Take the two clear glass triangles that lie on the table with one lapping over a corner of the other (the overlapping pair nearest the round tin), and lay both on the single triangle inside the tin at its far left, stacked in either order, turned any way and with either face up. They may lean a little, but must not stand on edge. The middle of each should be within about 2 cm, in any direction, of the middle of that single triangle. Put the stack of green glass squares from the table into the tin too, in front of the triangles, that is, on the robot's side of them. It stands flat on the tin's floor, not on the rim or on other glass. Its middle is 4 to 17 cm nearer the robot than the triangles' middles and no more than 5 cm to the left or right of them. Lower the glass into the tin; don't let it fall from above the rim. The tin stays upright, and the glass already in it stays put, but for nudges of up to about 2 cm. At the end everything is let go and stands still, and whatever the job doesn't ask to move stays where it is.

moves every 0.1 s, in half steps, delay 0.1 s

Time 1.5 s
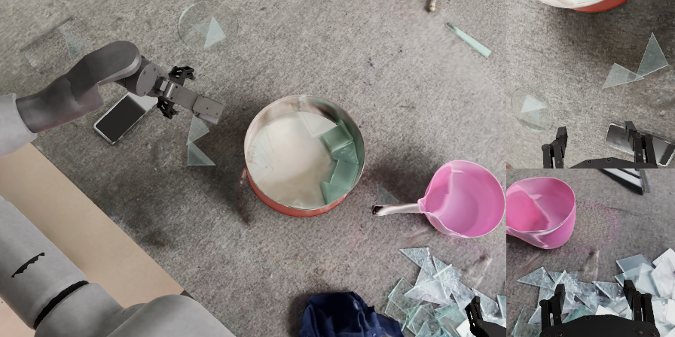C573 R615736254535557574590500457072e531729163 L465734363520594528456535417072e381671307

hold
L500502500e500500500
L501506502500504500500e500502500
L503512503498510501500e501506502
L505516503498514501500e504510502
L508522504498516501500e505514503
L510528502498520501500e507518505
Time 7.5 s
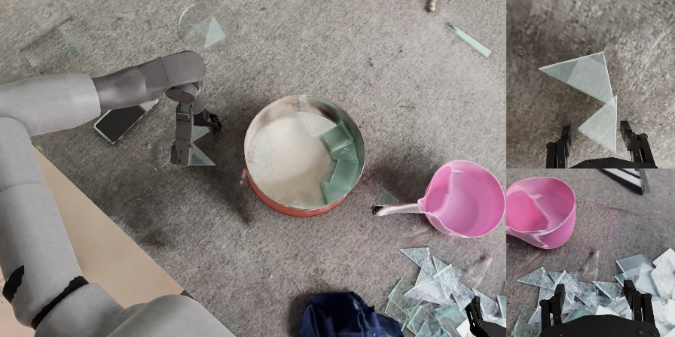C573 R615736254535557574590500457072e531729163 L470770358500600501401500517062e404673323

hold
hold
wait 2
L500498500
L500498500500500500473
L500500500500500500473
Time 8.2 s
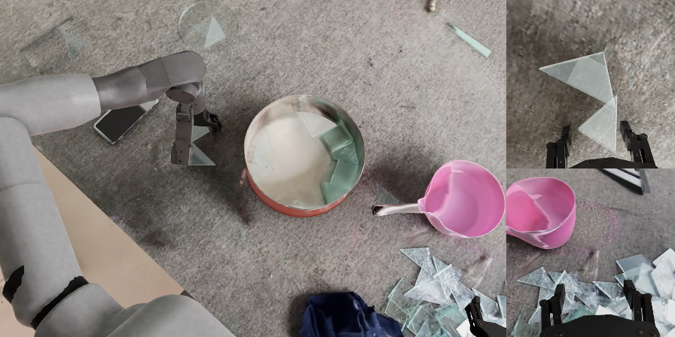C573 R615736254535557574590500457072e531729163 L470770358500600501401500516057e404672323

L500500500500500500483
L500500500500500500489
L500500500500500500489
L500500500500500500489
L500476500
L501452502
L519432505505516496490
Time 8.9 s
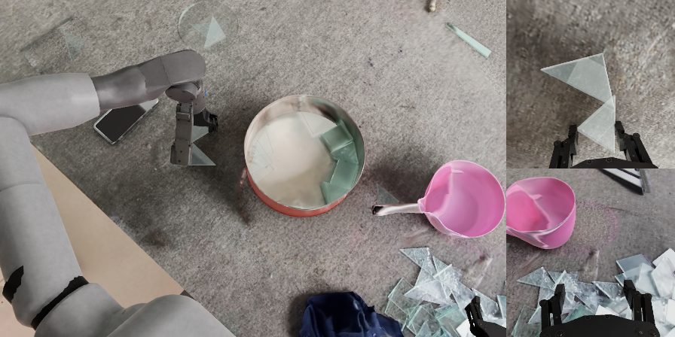C573 R615736254535557574590500457072e531729163 L470768358500600500401500516046e403672323

L537424501506532495490
L546426499507538497490
L546430499509538495490
L547434498510538497490e515472509
L546434499509538498490e519468510
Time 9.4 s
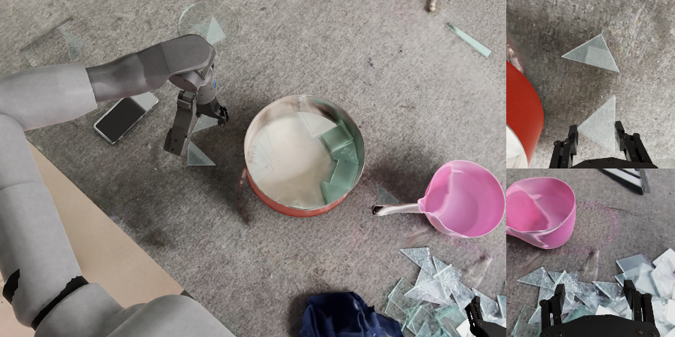C573 R615736254535557574590500457072e531729163 L479751357503600505410501544046e404668324

L548432499509540498490
L548434499512538498490
L546438499512536498490
L542442497509534498490e522464508
L524466501506518501490e514470504
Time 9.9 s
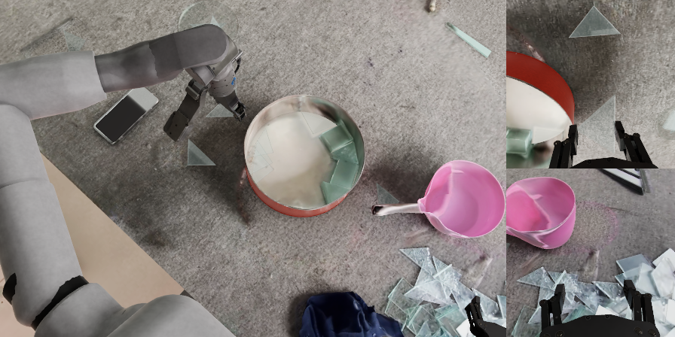C573 R615736254535557574590500457072e531729163 L490735356507599511430497571046e408662326

L507486505504506502490
hold
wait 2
L501500502e500500500
L513504503502504499490e508498504
L527510501504508499490e521496506
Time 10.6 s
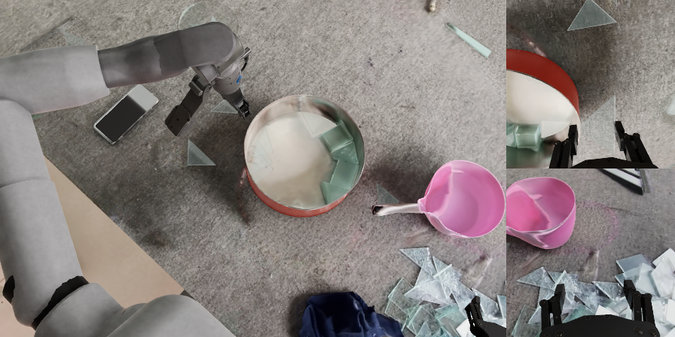C573 R615736254535557574590500457072e531729163 L492732356507599512434495575046e410659326

L538514502508512501490e530492509
L549516504511516501490e540490511
L558520502513520500490e547486511
L567522500514524499490e554484510
L568522498516528500490e559482509
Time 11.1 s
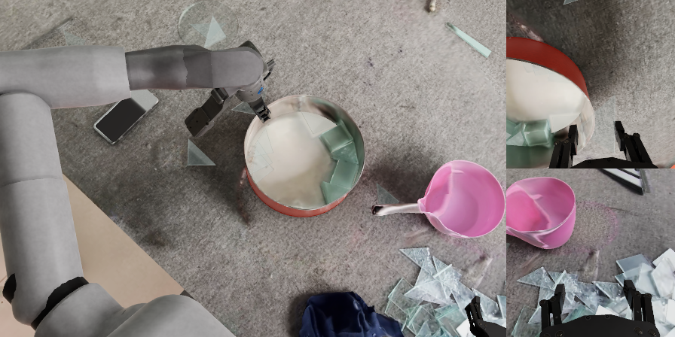C573 R615736254535557574590500457072e531729163 L505736357511597521446488583046e420657329

L571522496517532502490e565480507
L572522493518536503490e569478503
L569522490518540506490e571476499
L565520488519542508490e570476494
L560520488519542510490e568476491
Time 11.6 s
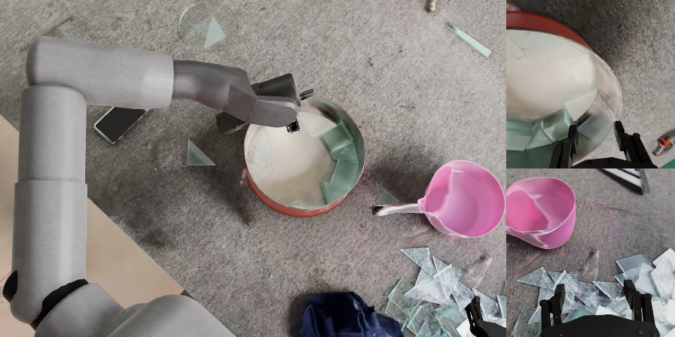C573 R615736254535557574590500457072e531729163 L523742356517593532476473593046e437651330

L550518485519544513490e565476488
L541516487517542515490e560476485
L532514489515538516490e556478483
L525512493514534517490e550480482
L517510496513530516490e541482484
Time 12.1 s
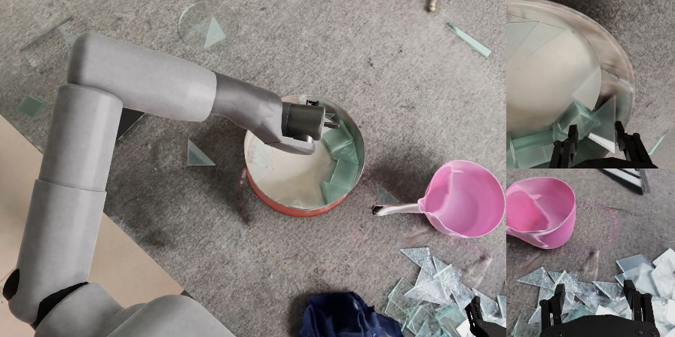C573 R615736254535557574590500457072e531729163 L535747352519590539516458589046e452646327

L513506500510524512490e533484486
L507504499508518509490e522488490
L504502502505510506490e513494494
Le506498498
hold
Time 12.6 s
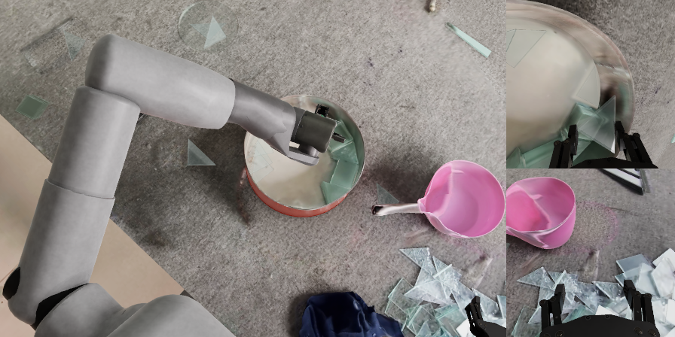C573 R615736254535557574590500457072e531729163 L537748352518589542535455582046e459643324

hold
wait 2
L500510503
L499522506
L498532507
L499524506e495528509
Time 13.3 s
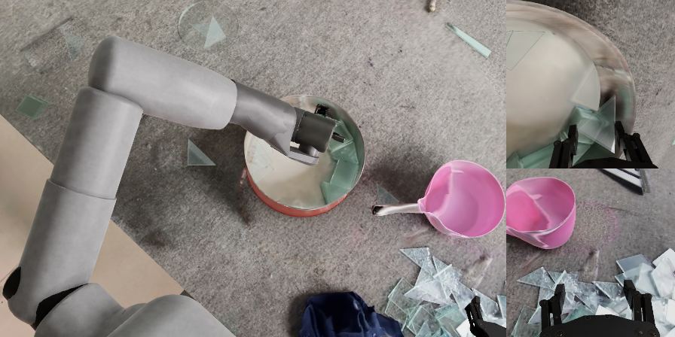C573 R615736254535557574590500457072e531729163 L537750352518589542535455582046e459644324

L499522506e490530510
L498528504
L495532507
L496530508
L498520504
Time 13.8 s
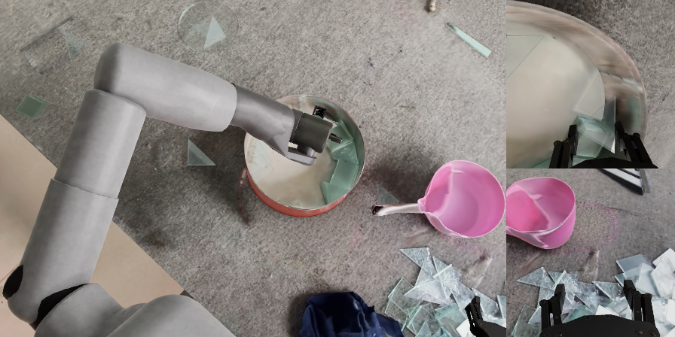C573 R615736254535557574590500457072e531729163 L537757355518589542535455582046e459651325

L501520504e497524505
L505524509e497530505
L499532508
L499520506
L503514503
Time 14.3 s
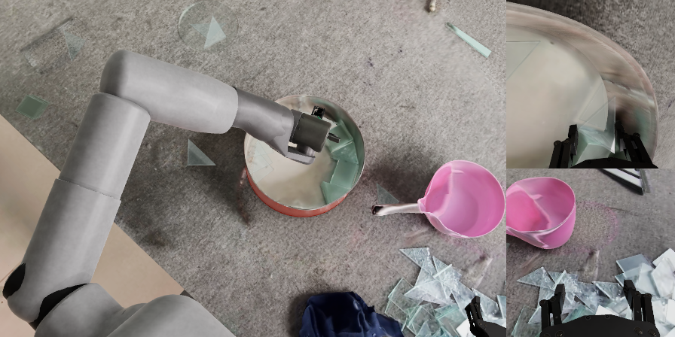C573 R615736254535557574590500457072e531729163 L537762357517589542535454582046e460656326

L504516505
L501514502
L499508498
L499502498500502500514
L500502500500502500509
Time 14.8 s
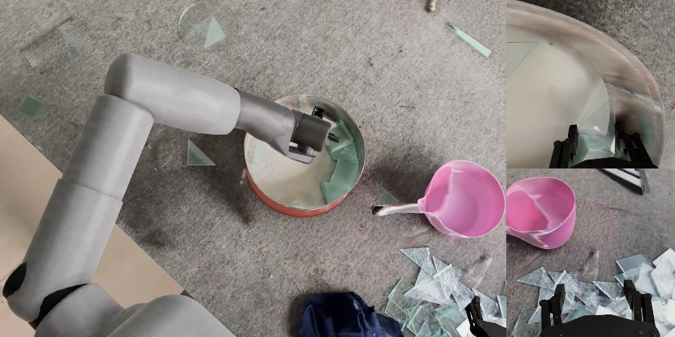C573 R615736254535557574590500457072e531729163 L537764358517589542535454582047e461657326

L499502498500500500506
hold
hold
hold
L497480490
L492460481
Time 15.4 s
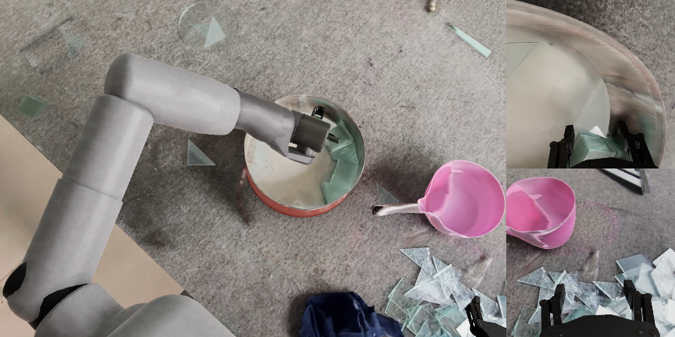C573 R615736254535557574590500457072e531729163 L537764357517589542535455582055e460657326

L486424470499498496507e454462509
L477404462497494493507
L472416469492486484500
L468438480488478476500
L461460490487474474500e417486509
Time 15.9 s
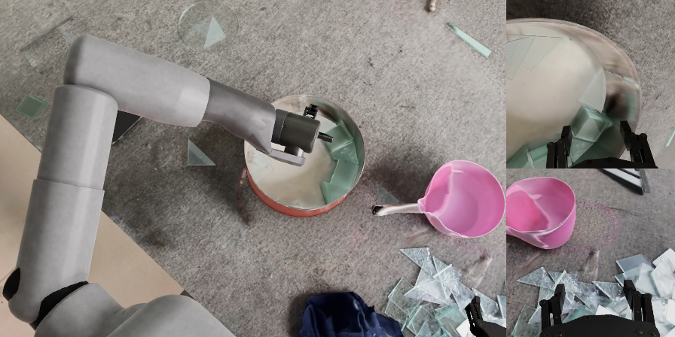C573 R615736254535557574590500457072e531729163 L532748350520590540528456585061e448650328

L464468493485474476500e423484501
L460470499487476477500
L462472498485474476500
L463472496484474477500
L463470496482476478500
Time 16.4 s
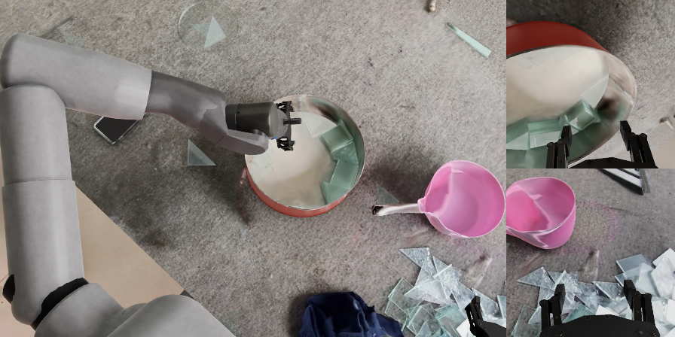C573 R615736254535557574590500457072e531729163 L521740347531589533494468594061e425650329

L463470496482474478500e424502482
L465470498482474478500e425504478
L462472498482474478500
L460472499481474480500
L463470496481474480500
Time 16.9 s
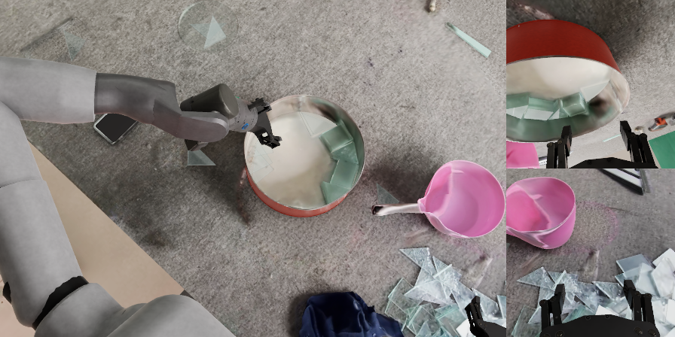C573 R615736254535557574590500457072e531729163 L512734346540588526470486594061e408653325

L465470498481474480500
L463472496479476481500
L463470499479476481500
L466470499479476481500
L467474498480478482500
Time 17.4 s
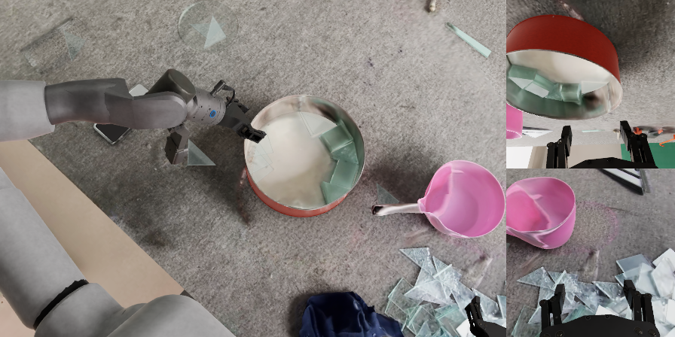C573 R615736254535557574590500457072e531729163 L501727344551584518447514584061e390659315

L481484502490488490500
L495494504
L501496502
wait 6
L501500502500498500500e501498502
L505500506497492497500e503498503
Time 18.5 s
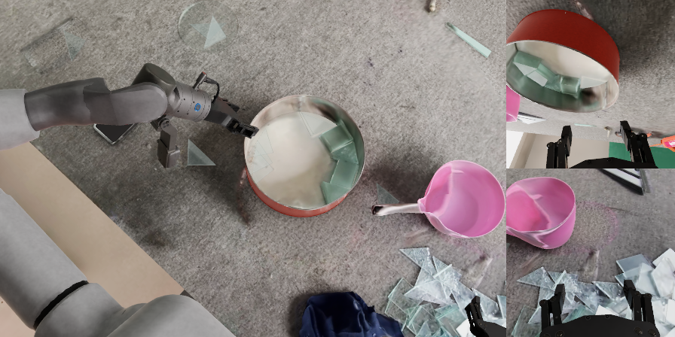C573 R615736254535557574590500457072e531729163 L498724344555582517442523578061e384662310

L512502511495486494500e504498505
L512504518491478492500e507498505
L512510524487470490500e508500506
L507518531487464490500e509500508
L499526534482458491500e509502508
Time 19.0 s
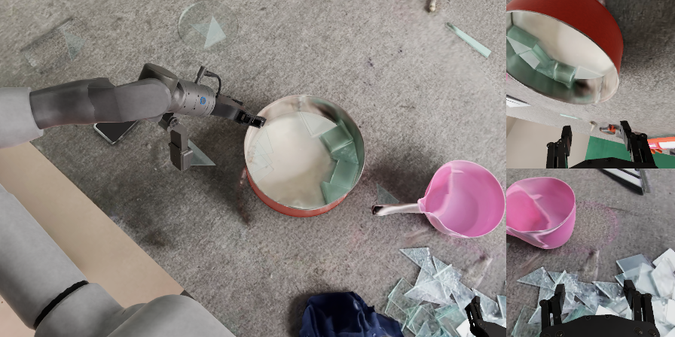C573 R615736254535557574590500457072e531729163 L501725349557579522430533564061e386662312

L489536534479452494500e510502510
L478546536477446498500e512504511
L466558528473442501500e514506511
L453568518468440505500e514508511
L441576507466440509500e513508510
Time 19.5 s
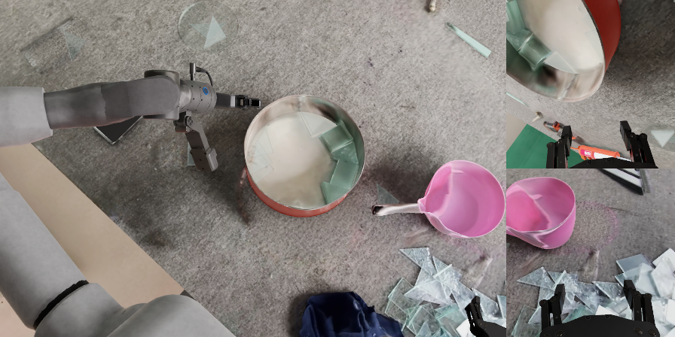C573 R615736254535557574590500457072e531729163 L498733357550581531413545522061e388662314

L432580493466440515500e513510510
L429580476465442518500e513512510
L429576460464446519500e512512508
L428570450465450521500e511512507
L435560445470456520500e509512505
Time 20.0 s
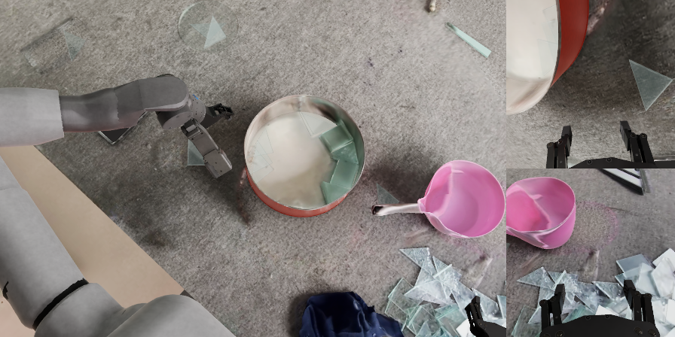C573 R615736254535557574590500457072e531729163 L481752354523595523414531460061e392665317

L443548443471462518500e507512505
L454536450474470516500e505510503
L468526461482478512500e505508503
L480516475491486508500e504504502
L490508488495496504500e500500500
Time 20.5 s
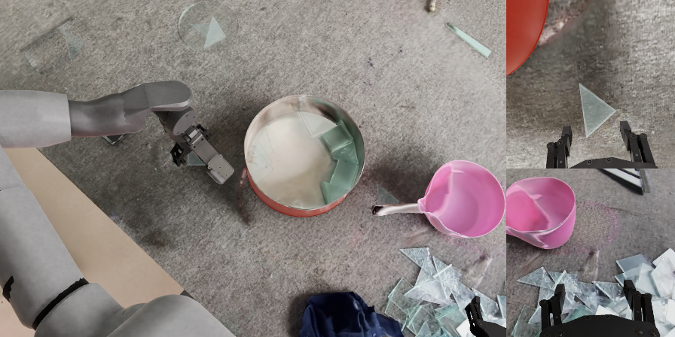C573 R615736254535557574590500457072e531729163 L467763341504600503429505429061e394667318

L496504495
hold
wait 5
L500502500
L500506500
L500508500
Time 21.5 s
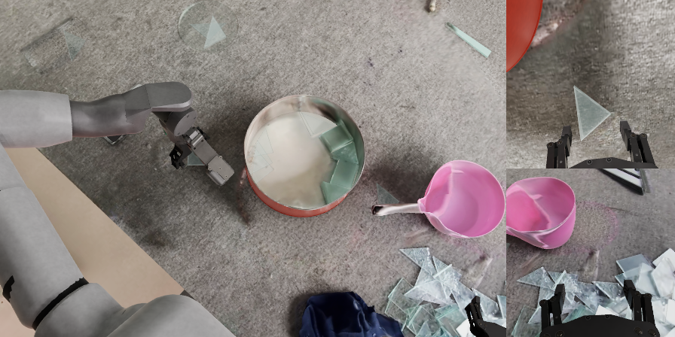C573 R615736254535557574590500457072e531729163 L467764340503600502430503429061e394667318

L499510498498500501500
L499510498
L500510500498500504500
L500510500
L500510500
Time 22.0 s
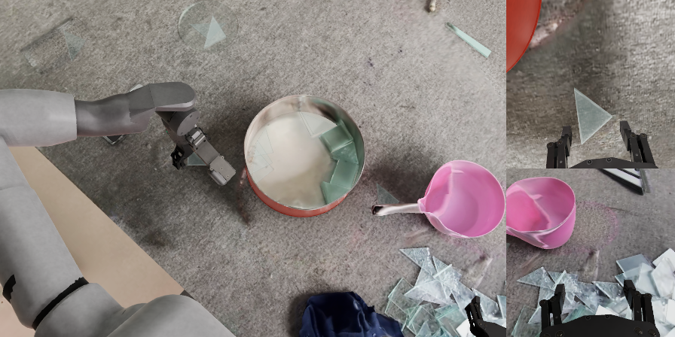C573 R615736254535557574590500457072e531729163 L467765340502600501430502429061e395668319

L497512500
L499512498498500501500
L499510498
L499510498
L499510498
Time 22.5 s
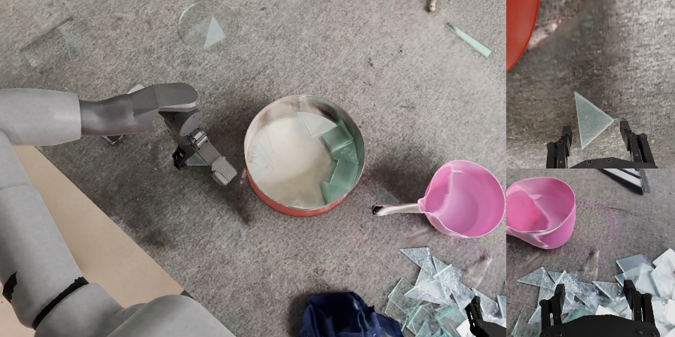C573 R615736254535557574590500457072e531729163 L467768340501600500430501429061e397669320

L499510498
L499510498
L499510498e507492505
L499508498e507492505
L500504503
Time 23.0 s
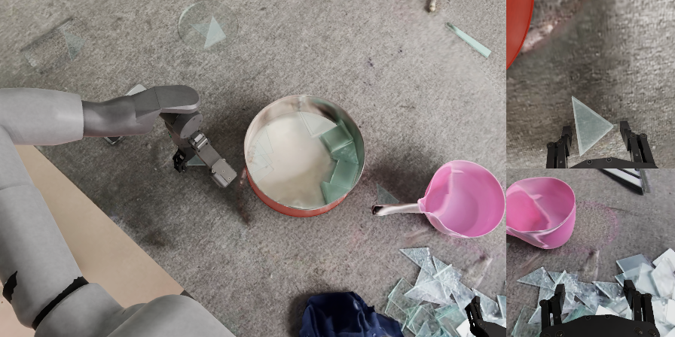C573 R615736254535557574590500457072e531729163 L467770340500600500430500428061e398668320

L500504503
L500506500
L500506500
L499508498
L500500500
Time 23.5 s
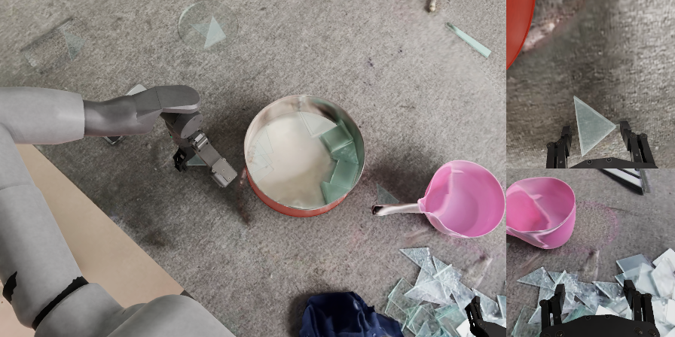C573 R615736254535557574590500457072e531729163 L467770340501600500430501429062e398668321

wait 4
L500498500
L500498500500500500472
L501498502500500500472
L501500502502500499483
L501500502502500499489
L497500500500500500489
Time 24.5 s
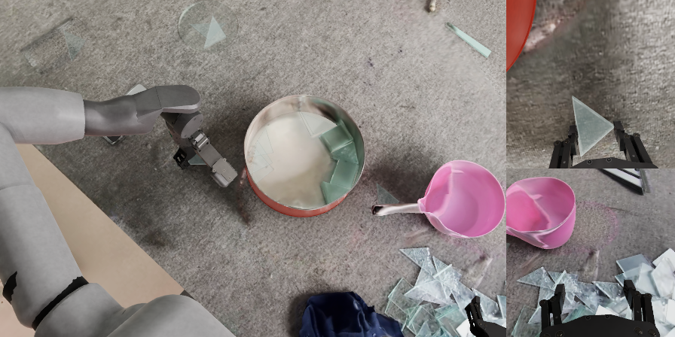C573 R615736254535557574590500457072e531729163 L468770340501600500430501429046e398668321

L497500500500498500489
L498476501
L500454500
L523428507502486493490
L540416508504472486490
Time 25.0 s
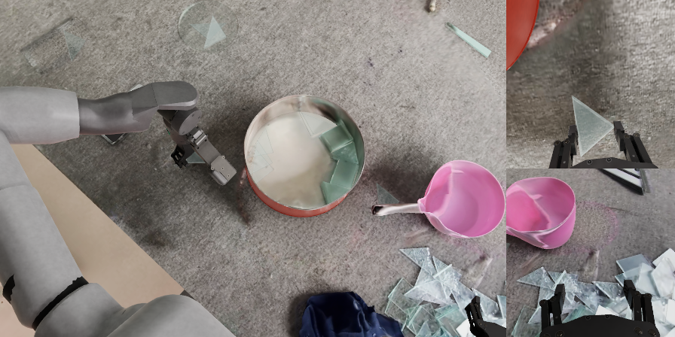C573 R615736254535557574590500457072e531729163 L467764340501600500432500427046e396667320

L549414512506468482490
L547420511503468482490
L550422511502466480490
L550422511502466480490
L549422512500466482490
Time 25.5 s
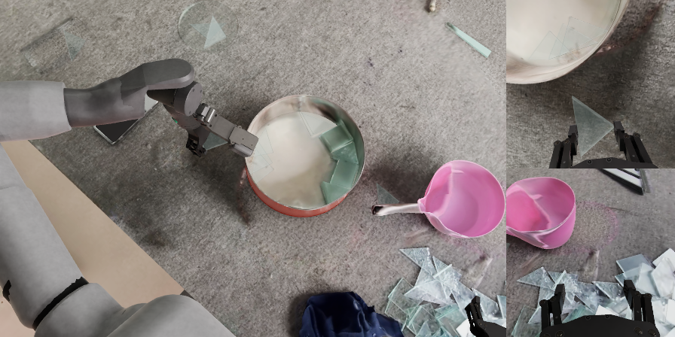C573 R615736254535557574590500457072e531729163 L479744342515599504458510410046e394664319

L549422512500466482490
L547426511500470482490
L545430507499474483490
L525458505500486490490
L509486505
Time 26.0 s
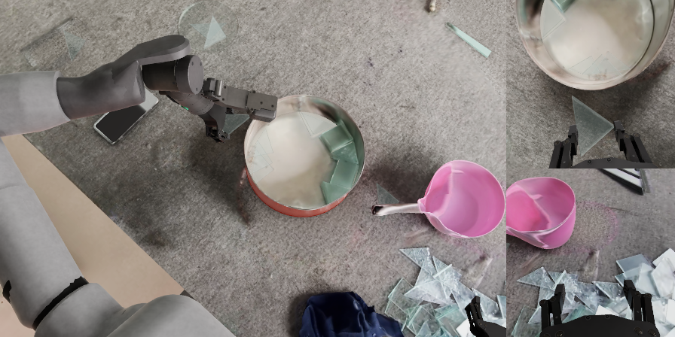C573 R615736254535557574590500457072e531729163 L489727343528596508486512402046e396663319

hold
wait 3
L509504498e509500505
L532516495501504502490e530500517
L559532490503510503490e556496531
L582546487503514503490e581492540
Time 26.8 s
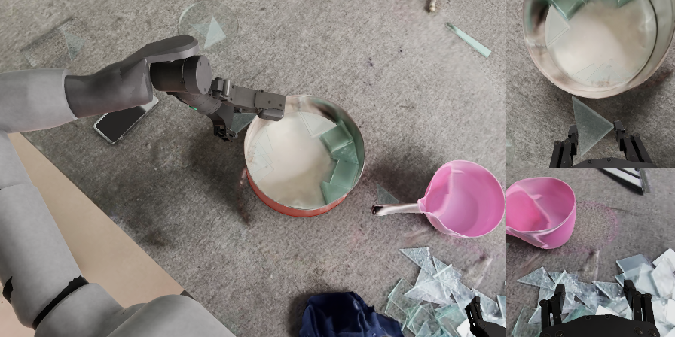C573 R615736254535557574590500457072e531729163 L495728343528596509485513402046e401663322

L594556488508516506490e602486540
L597562493513516510490e620478536
L594562498519514510490e628468527
L584554511526512513490e629462513
L573542526533510512490e627460500
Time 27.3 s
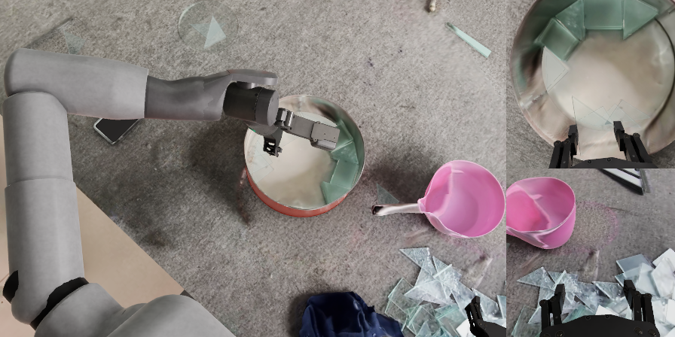C573 R615736254535557574590500457072e531729163 L519743342524596516472522407046e427658330

L562526538534508511490e613460490
L547512545534506511490e594464483
L536500541531504506490e571470483
L521496526518502503490e541480487
L507498512507500502490e516492495
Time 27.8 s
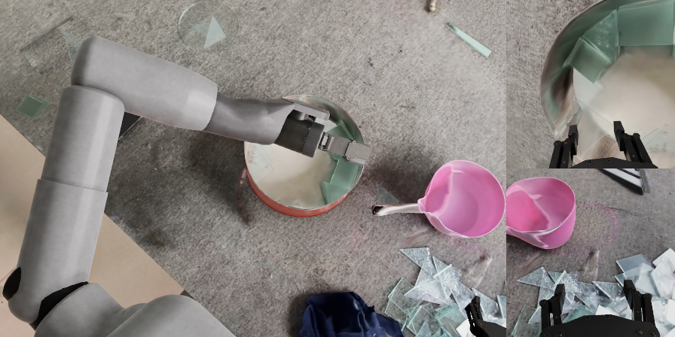C573 R615736254535557574590500457072e531729163 L532748350518590540465544417046e451650328

L502498506
hold
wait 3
L502510506
L508520509
L508528509
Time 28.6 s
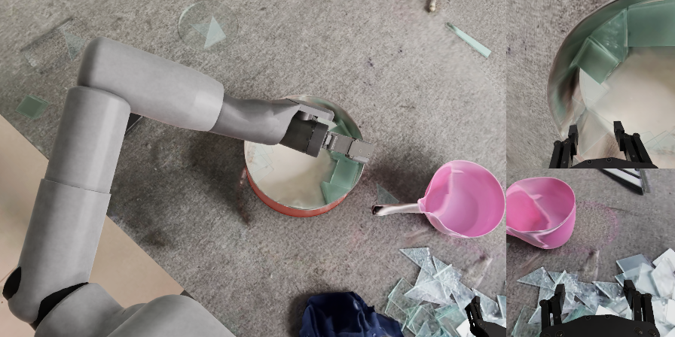C573 R615736254535557574590500457072e531729163 L533748352518589542465546418046e454649327

L506526508e519500495
L505526509e521498494
L507522515
L507524515
L506530511
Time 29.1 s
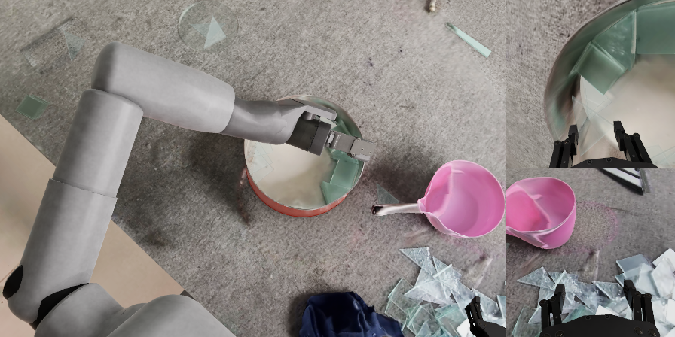C573 R615736254535557574590500457072e531729163 L535753354518589542465546418046e458651326

L506526508
L506526508
L505526509
L503530510
L503524507
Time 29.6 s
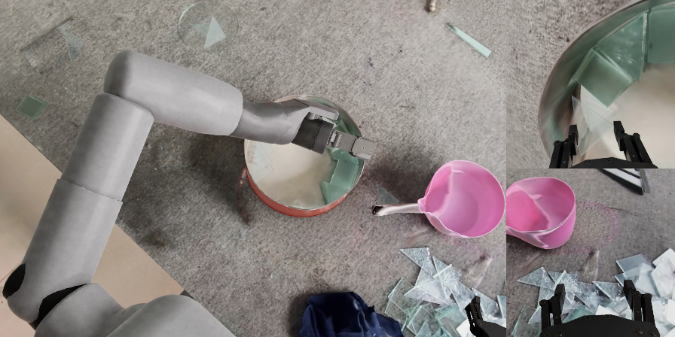C573 R615736254535557574590500457072e531729163 L537760357518589542465546418046e462655325

L502520506
L503518507
L501514504e497518503
L497508500e493514503
L496506498499498498514
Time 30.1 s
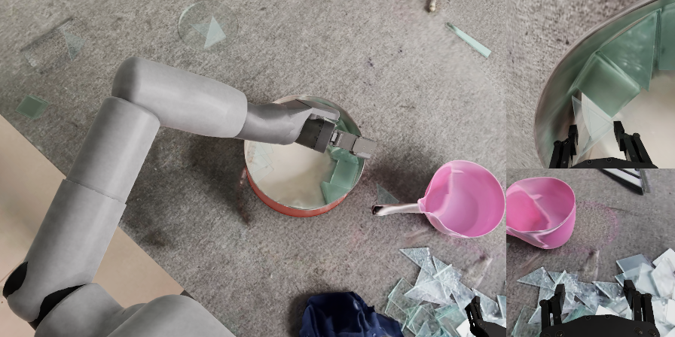C573 R615736254535557574590500457072e531729163 L538763359518589542465546418046e463658325

L497502500500500500509
L497504497498500501506
hold
hold
hold
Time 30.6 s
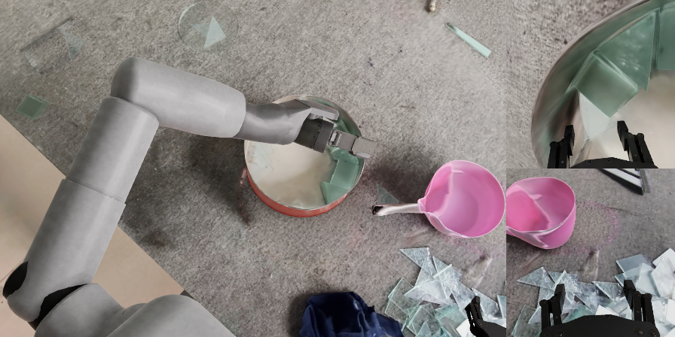C573 R615736254535557574590500457072e531729163 L538764359518589542465545418055e462658325

L495482491
L492464484
L489430473500500497518
L484410464500500497518
L469406474491502495511
L456410487484504493500
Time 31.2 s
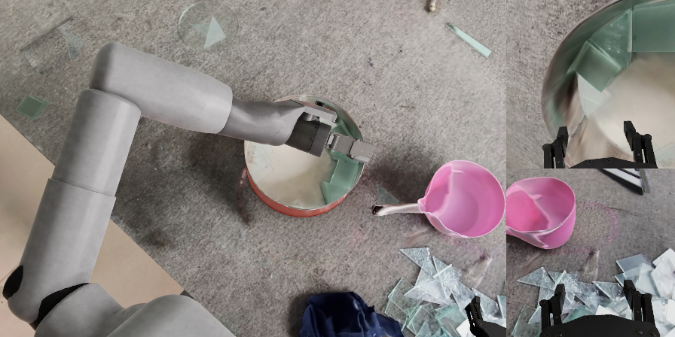C573 R615736254535557574590500457072e531729163 L534751352518590540465544417071e454650326

L439414508481502490500e399430500
L434420510480504488500
L431426517481502490500
L438430512480502491500
L466458509489502493500e437502495
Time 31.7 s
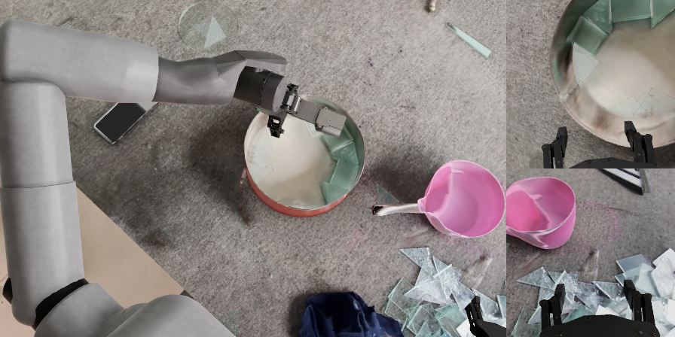C573 R615736254535557574590500457072e531729163 L518732352526594522464530412072e432637326

L491482508e473514501
L502500493
hold
hold
hold
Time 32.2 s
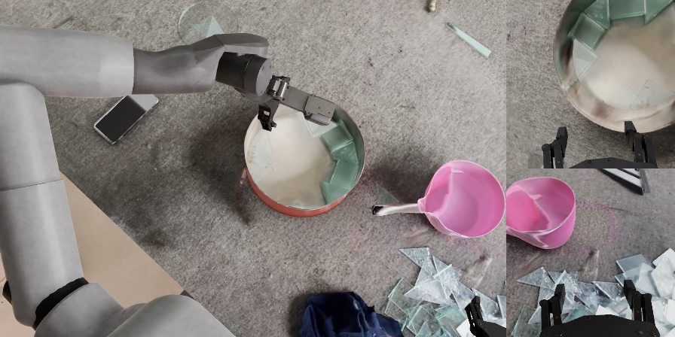C573 R615736254535557574590500457072e531729163 L515728353528594519465529411072e424638325

L493498511500496500500e493504501
L470492542500488497500e474512500
L437486585502476496500e449522498
L398482622502462496500e427532492
L355484641499452496500e411544485
L308496644496442495500e397554475
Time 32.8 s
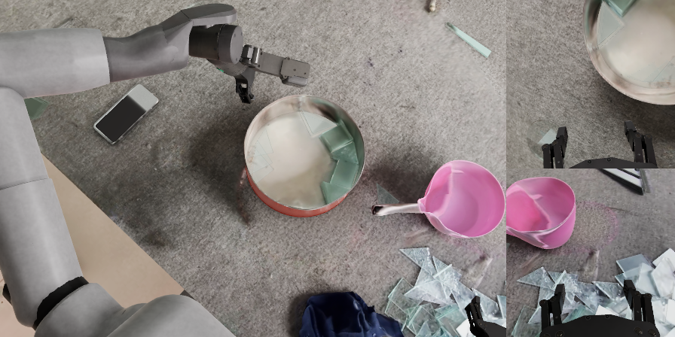C573 R615736254535557574590500457072e531729163 L503726368526594524479530407072e415642325

L262512629492432496500e392562462
L227532598489428496500e392570449
L204552558485424497500e396574435
L198574509479422496500e408576428
L211588462476426496500e421574422
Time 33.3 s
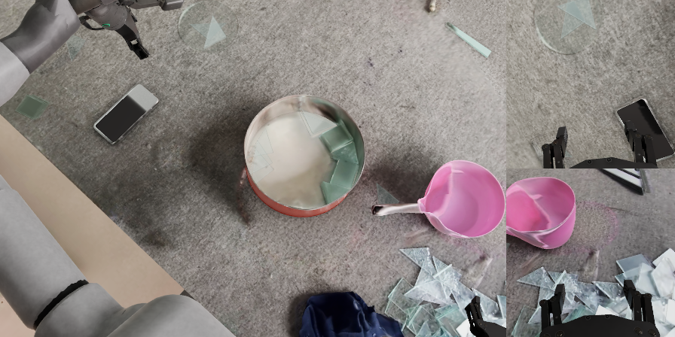C573 R615736254535557574590500457072e531729163 L432734397509596527542521412072e387660312

L234594423475430497500e434568419
L281592399476438496500e451562424
L331578397479448496500e465552435
L380560412482462497500e478538451
L436536446489478496500e489522470
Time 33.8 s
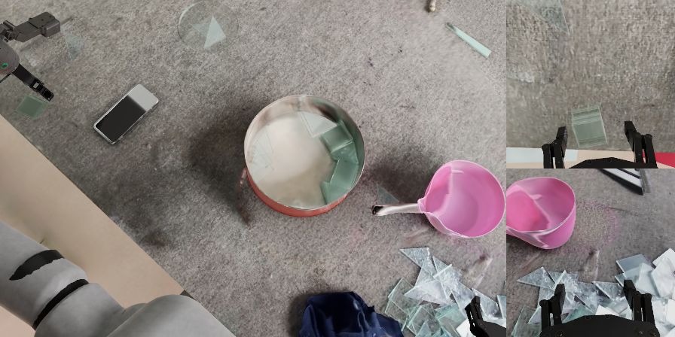C573 R615736254535557574590500457072e531729163 L377754378500600510581506441072e373674294

L478514479496490498500e496508488
L497502497
hold
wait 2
L500512503497496500500
L498524504493490501500
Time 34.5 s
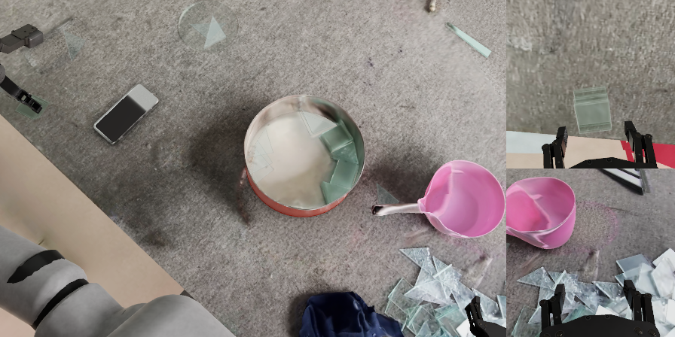C573 R615736254535557574590500457072e531729163 L369759371501600504587502450072e372677292

L497526505491488502500
L497516505496492501500
L497516503e507480518
L498524501e505478516
L486530496497502505500
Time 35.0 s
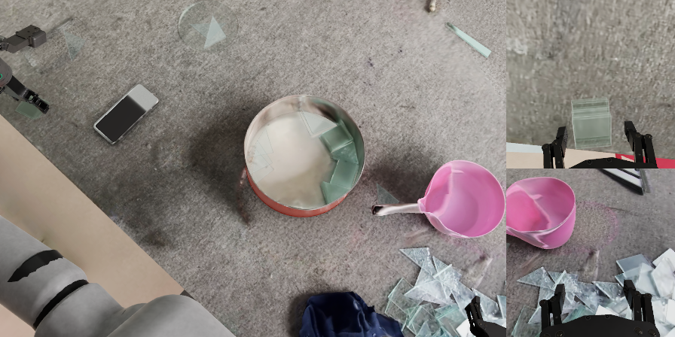C573 R615736254535557574590500457072e531729163 L370765372502600501590499456072e375675297

L492524496
L498508501501500502463
L500500503501500502463
L499500498500500500475
L499500498500500500487
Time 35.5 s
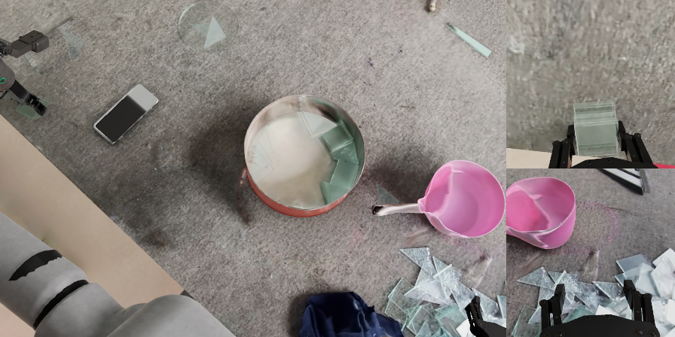C573 R615736254535557574590500457072e531729163 L369768372500600501590500456049e375675298

L499500498500500500487
L499500498500500500487
L499476498
L502452499
L527432499503516500490e481474477
